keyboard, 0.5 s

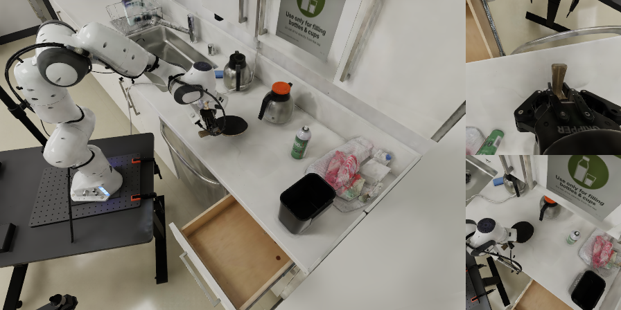R -105 896 829, 1 100 -1, -51 2 86, 32. Camera 980, 0 79 61, 100 0 0

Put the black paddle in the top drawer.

> d8 f1 s88 e23 x32
